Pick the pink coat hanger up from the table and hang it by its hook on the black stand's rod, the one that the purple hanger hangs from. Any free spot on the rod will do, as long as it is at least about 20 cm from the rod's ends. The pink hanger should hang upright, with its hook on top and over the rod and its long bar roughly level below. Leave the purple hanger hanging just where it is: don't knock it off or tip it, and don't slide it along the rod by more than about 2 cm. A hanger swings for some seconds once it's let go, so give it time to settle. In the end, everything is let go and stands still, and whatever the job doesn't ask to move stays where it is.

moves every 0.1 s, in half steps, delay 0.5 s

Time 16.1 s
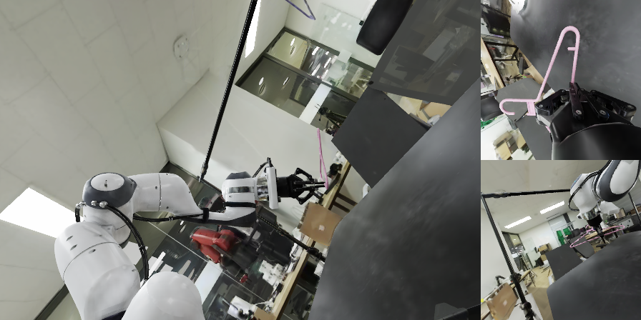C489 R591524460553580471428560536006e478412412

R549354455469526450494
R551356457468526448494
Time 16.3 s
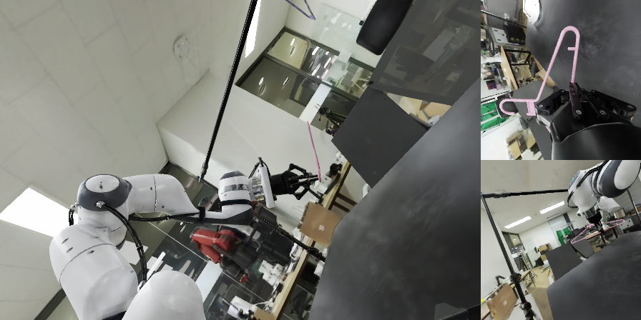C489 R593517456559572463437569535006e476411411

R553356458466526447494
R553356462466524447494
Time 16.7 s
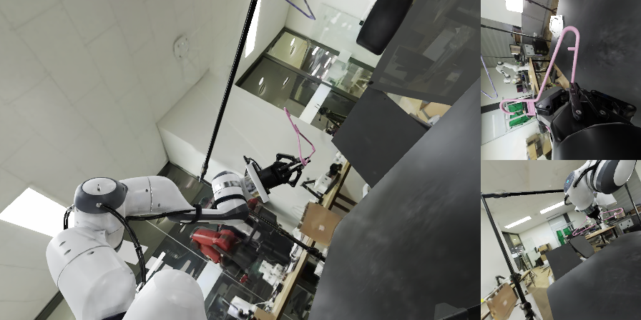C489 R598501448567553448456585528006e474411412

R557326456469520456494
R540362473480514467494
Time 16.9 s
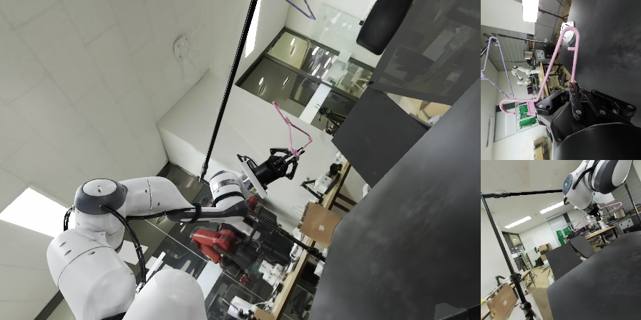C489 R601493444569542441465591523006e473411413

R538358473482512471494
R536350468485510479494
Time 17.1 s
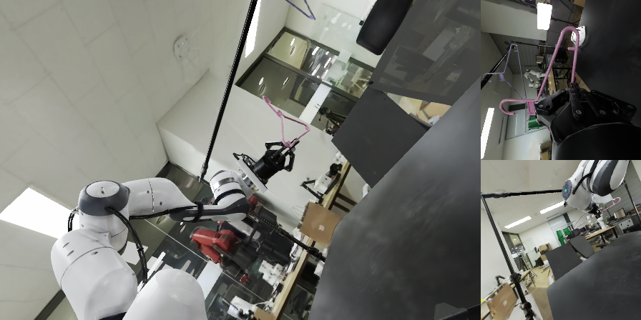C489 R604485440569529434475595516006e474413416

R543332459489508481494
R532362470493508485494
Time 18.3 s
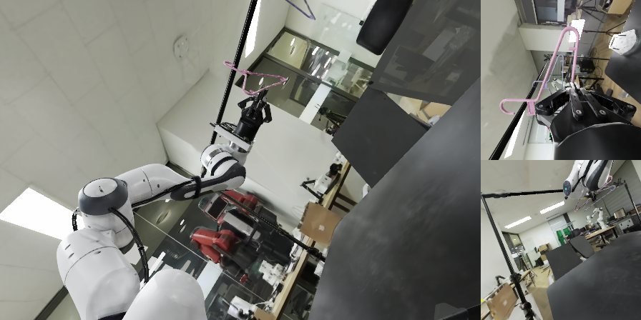C489 R621443423564501424497600499006e477414415

R500460504
R498472502
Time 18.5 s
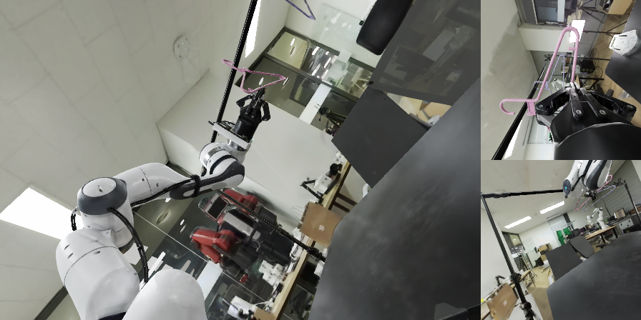C489 R621442423564501423497600499006e477413414

R496486500
R494496498
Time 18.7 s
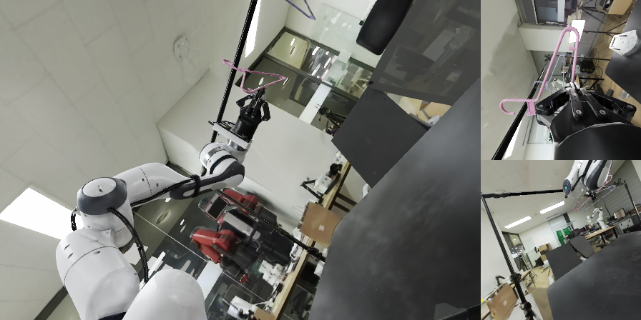C489 R621442423564501423497600499006e477413414

R494502498
R494502498
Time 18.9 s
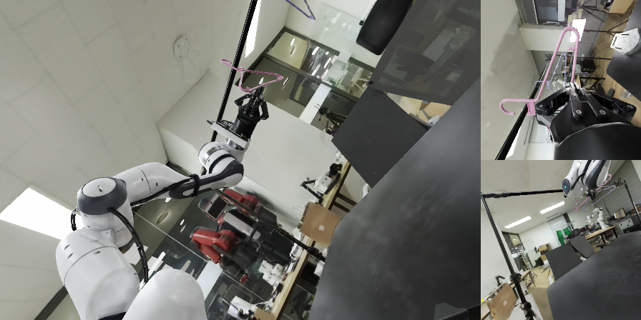C489 R622439423565500424498600499006e477413414

R494502500
R496504500
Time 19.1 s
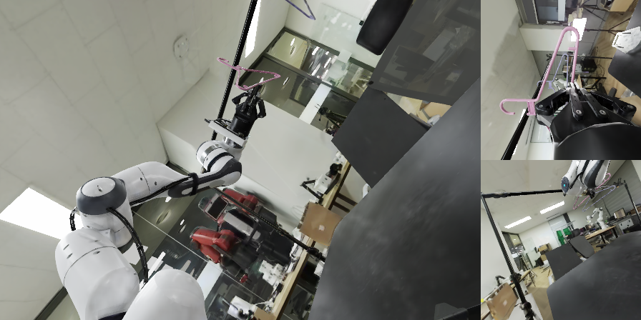C489 R622437424565500424499600500006e477413414

R496504500
R498504500
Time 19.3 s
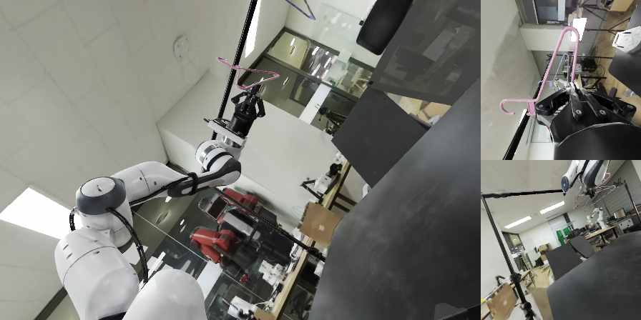C489 R622436423565500424499600500006e477413414

R498504500
R500504498
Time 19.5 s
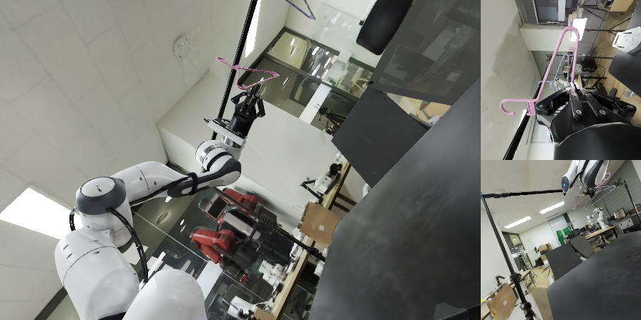C489 R622436423565500424500600500006e477413414

hold
hold
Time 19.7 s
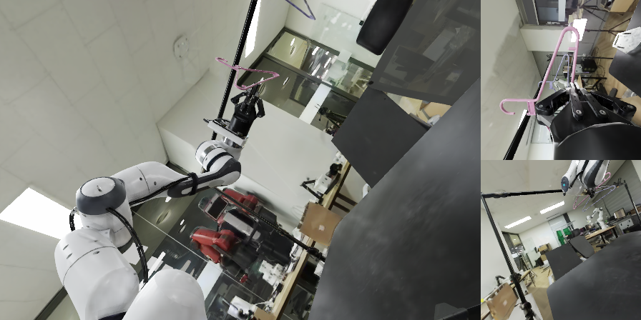C489 R621436423564500424500600500006e477413414

hold
hold
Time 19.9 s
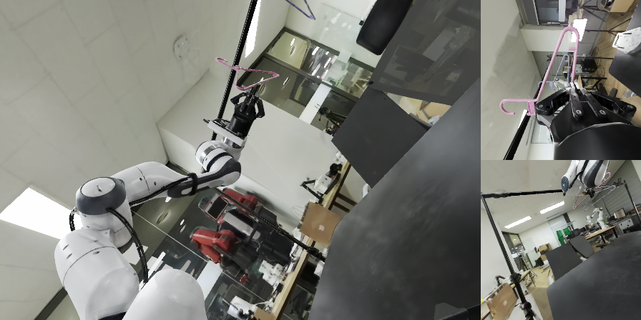C489 R621436423564500423500600499006e477413414

hold
R508498507
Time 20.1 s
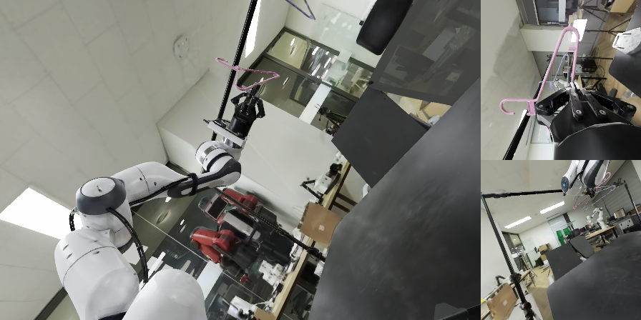C489 R621437423564500423499600499006e477413414

R513494511
R527490520
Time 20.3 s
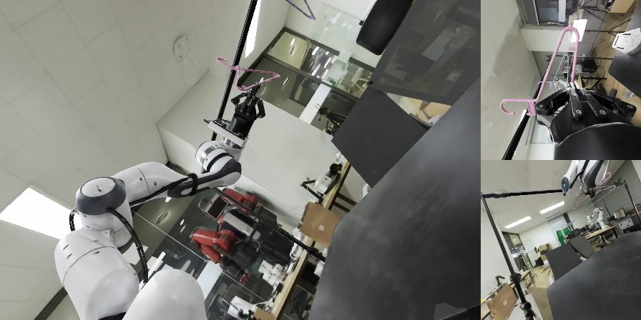C489 R621437423564500423499600499006e477413414

R538486529
R550484538
R557488542
R563498546
R565504549
R567508551
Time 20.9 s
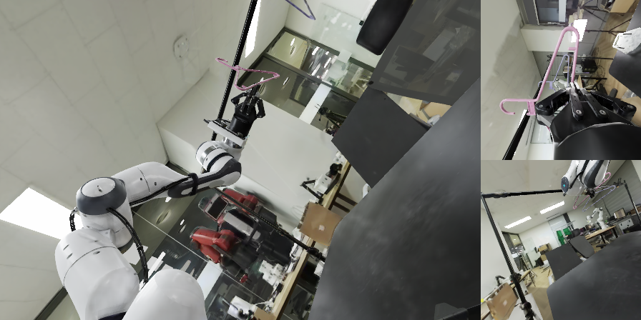C489 R622436424564499423500600499006e477413414

R567510551504496502494
R567512553506496502494
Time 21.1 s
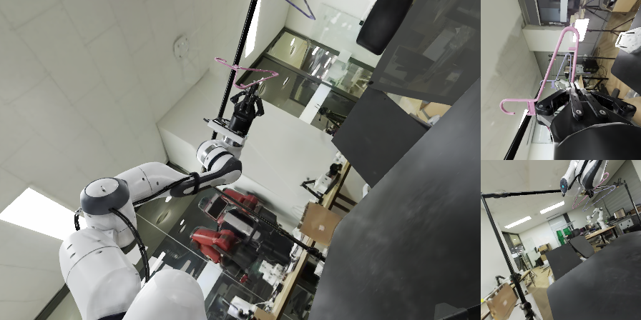C489 R623434425564498423501600498006e478415416

R567514553506496502494
R559524546506496502494
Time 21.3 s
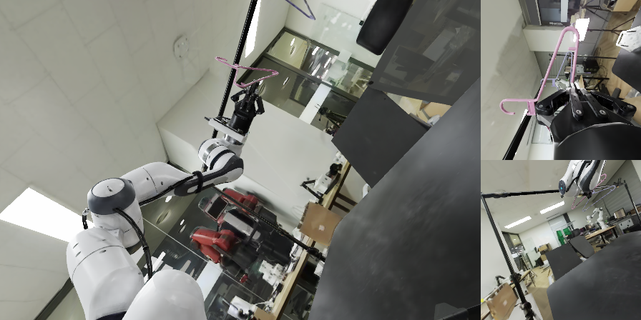C489 R626433427564498423501600498006e480418418

R551532540
R544536531
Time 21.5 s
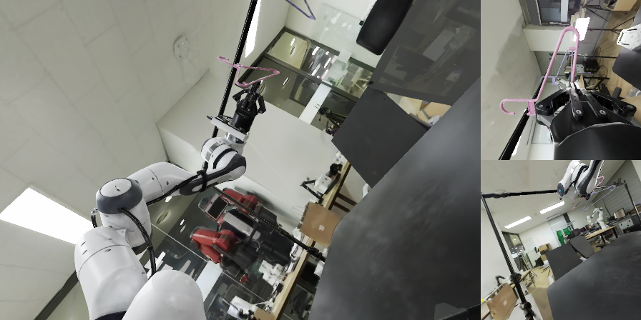C489 R629433430564497423501600497006e483421421

R534536524504496502494
R529534518506496504494
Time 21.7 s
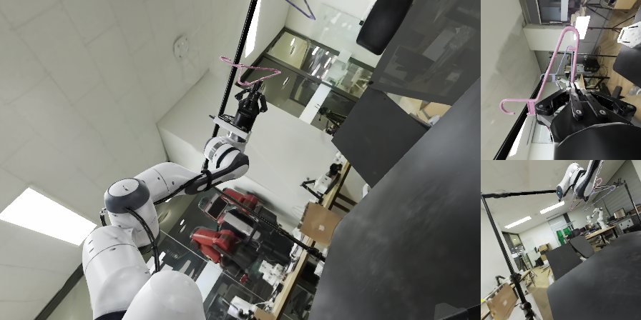C489 R632433432564498423501600498006e486424423

R523540516506496504495
R519542513508496507495
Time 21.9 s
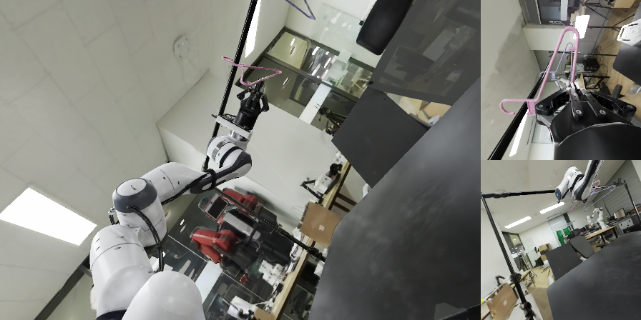C489 R635434435564498423501600498006e489427425

R519548513508496507495
R517552511508498507495
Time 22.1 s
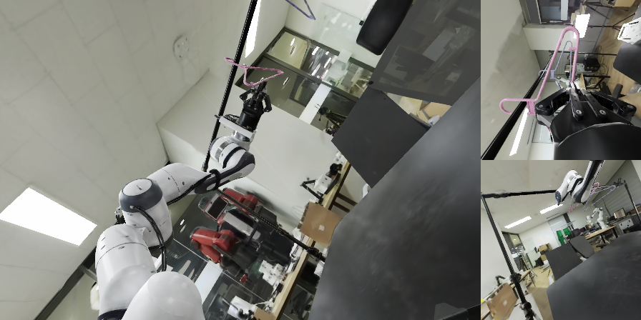C489 R637436436564497423502600497006e490430426

R517548511508498507494
R517540509508498505494
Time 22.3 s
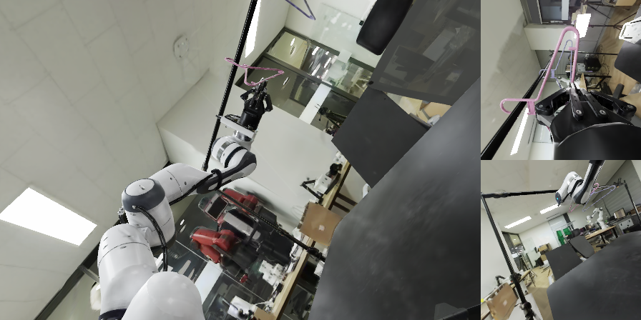C489 R637436436564496423503600497006e491431426

R516528507508498503495
R516520507508496503495
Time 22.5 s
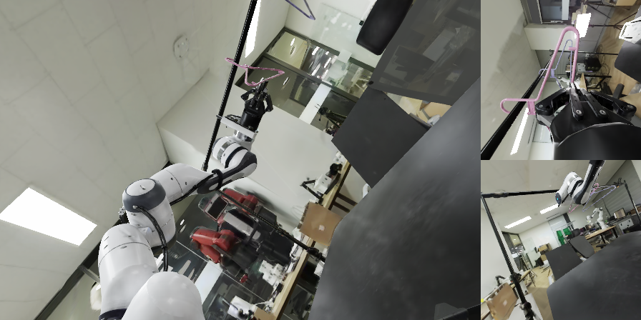C489 R637436437564496423502600496006e491431426

R514518507510496503495
R514516507510496503495
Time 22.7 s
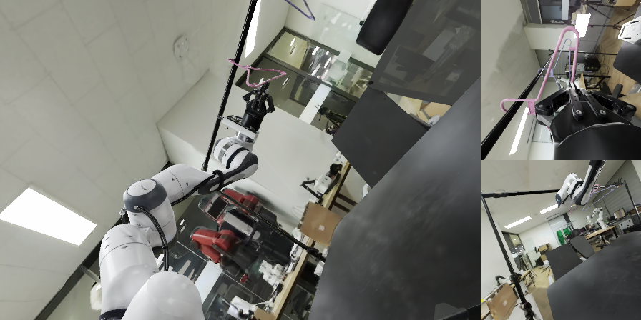C489 R638438437564496423501600496006e492432427

R514514507508496501495
R512512505506498500495
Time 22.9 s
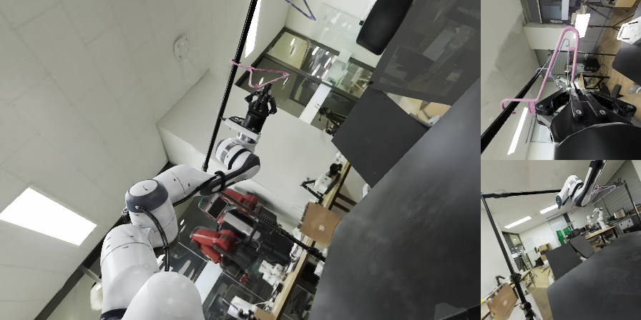C489 R638440437564496423501600496006e492433427

R508508503
R504506502
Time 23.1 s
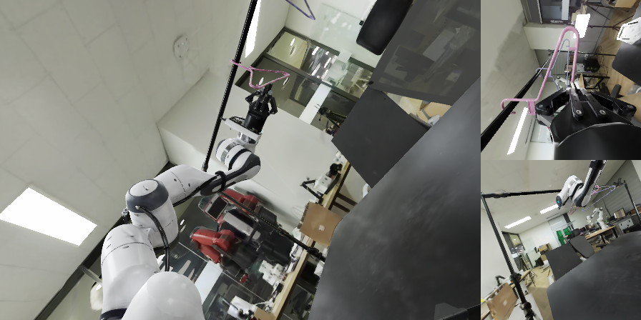C489 R638441437564496423501600496006e492433427

R502506502
R500504502
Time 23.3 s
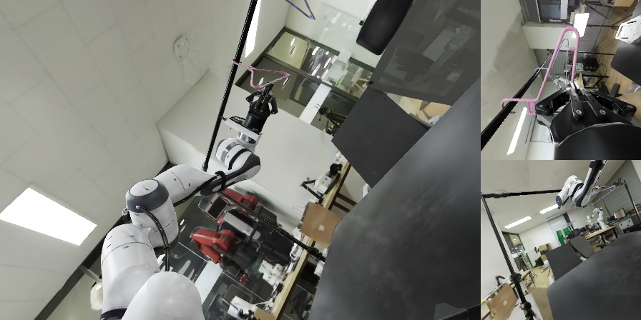C489 R638441438564498423500600497006e492433427

R500504502
R500504500
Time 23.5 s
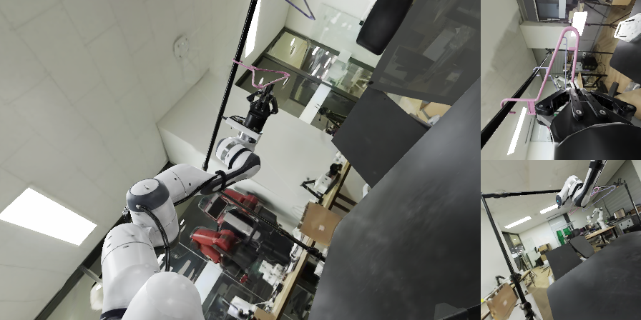C489 R639442438565499424500600499006e493433427

R498504500
R498504500
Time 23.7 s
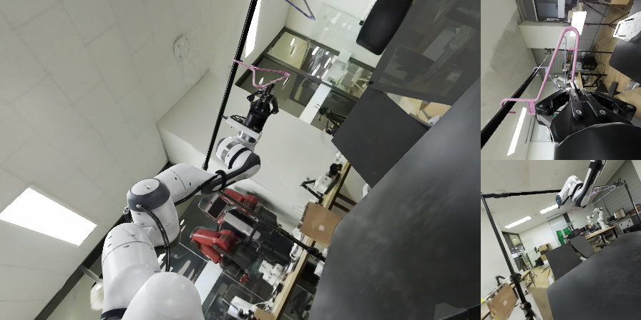C489 R640442438565500424500600500006e493433427

R498504500500500502534
R498504500500500502534
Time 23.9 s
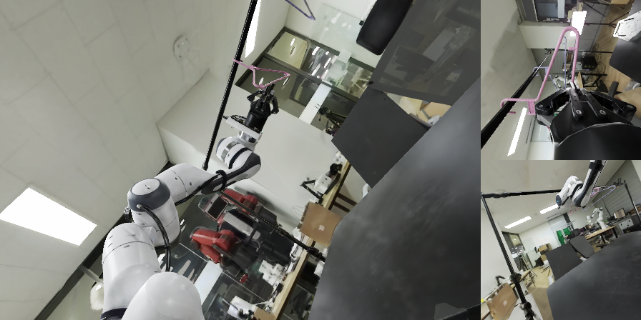C489 R640442438565500424500600500006e493433427

R498502502500500500532
R498494500498500500522
R496490500500500500512
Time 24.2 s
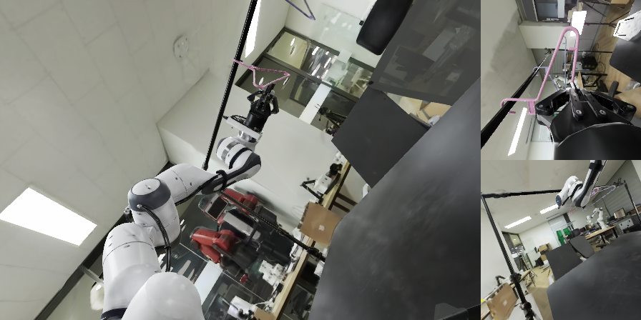C489 R640442438565500424500600500006e493434427

R496488500
R492488505
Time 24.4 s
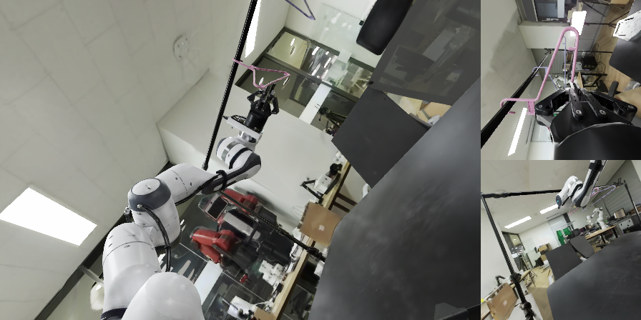C489 R640443438565500424500600500013e493434427

R487488511
R470490526
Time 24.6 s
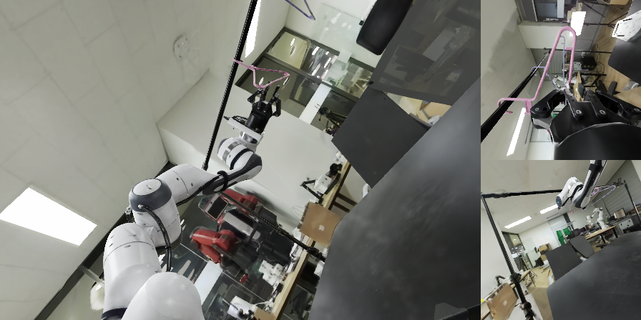C489 R640444438565500424500600500033e493434427

R455492539
R437486544
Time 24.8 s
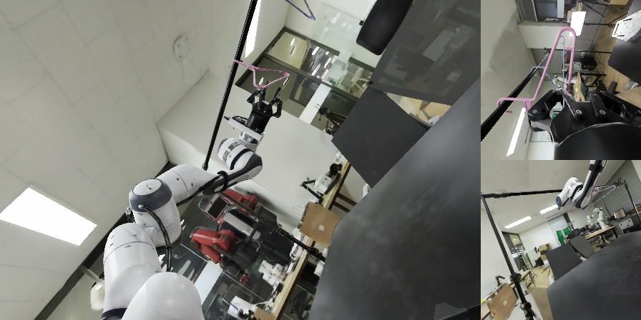C489 R640444438565500424500600500040e493434427

R427482537
R428482527
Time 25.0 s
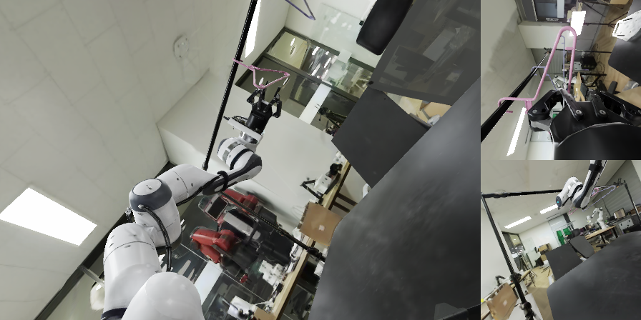C489 R640444439565500424500600500040e493434427

R443488510
R450490495
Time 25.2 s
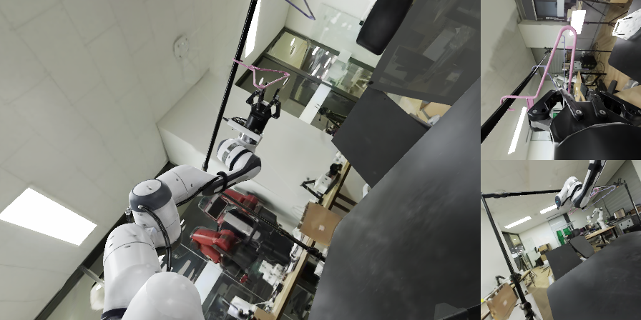C489 R639443441566500425500600500040e493434428

R455490487
R457490485
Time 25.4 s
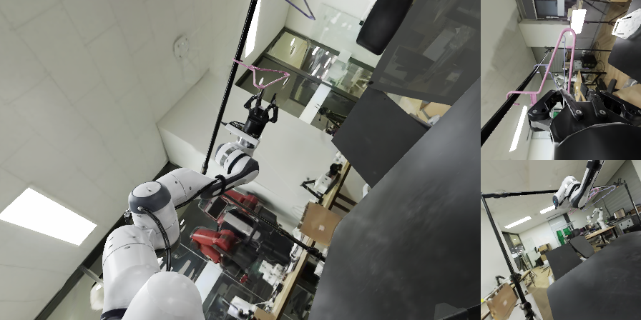C489 R635442446566499425501600500040e491434429

R459490485
R461490487
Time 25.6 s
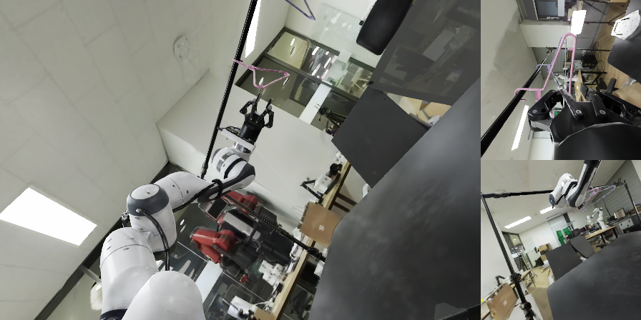C489 R631441449566499425501600500040e489433430

R465490488
R465490486
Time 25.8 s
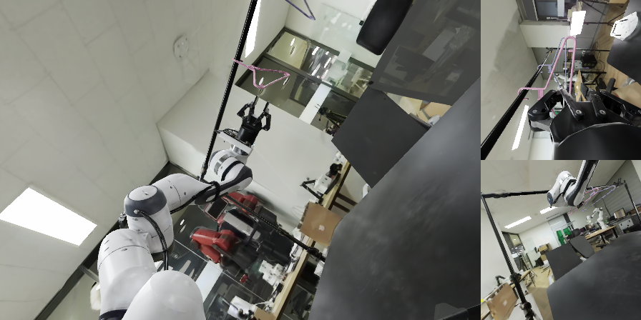C489 R629440451566500425501600500040e487432430

R467488486
R469488486
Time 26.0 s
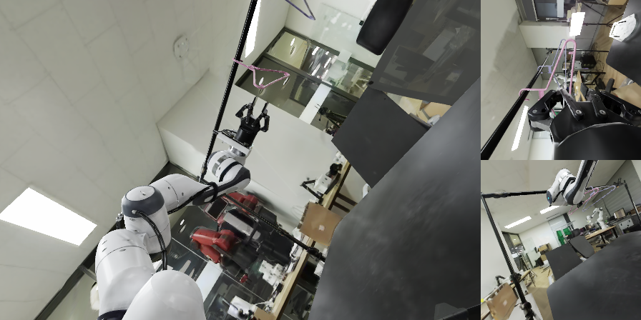C489 R627440451566501425500600501040e486431430

R473488486
R477490484494502498500
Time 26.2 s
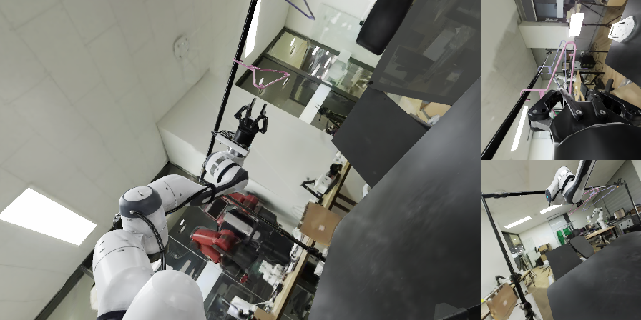C489 R625439451566501425500600501040e485430430

R481492483494502498500
R483494483496504498500
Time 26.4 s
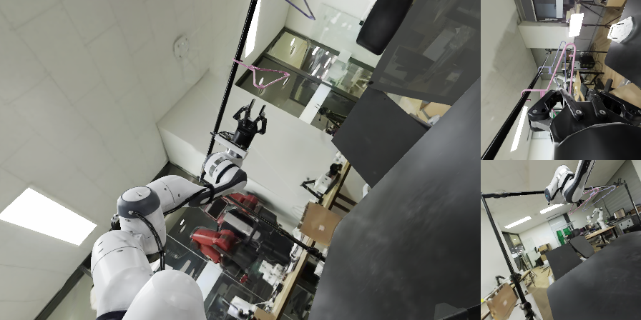C489 R624439451566502425499600502040e484429429

R485494483
R485492485
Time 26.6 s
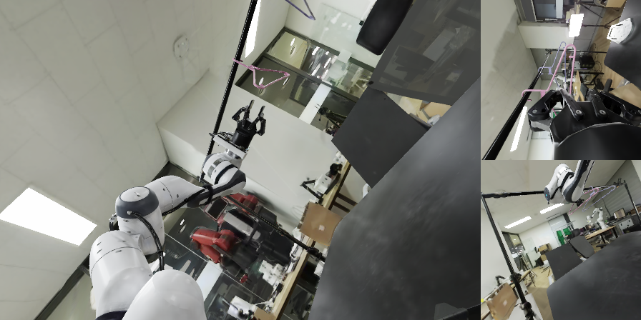C489 R623439452566502425499600502040e483428429

R487494487
R491496491
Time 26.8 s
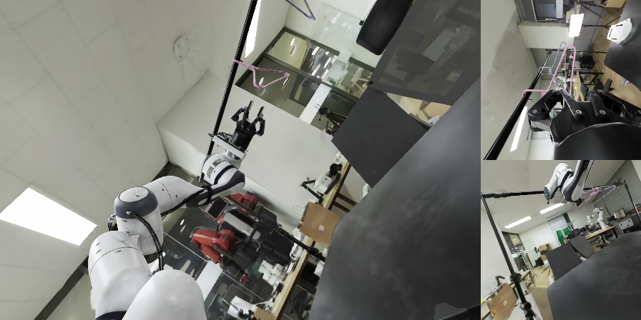C489 R622438452566502425499600501040e483428429

R494498496
hold
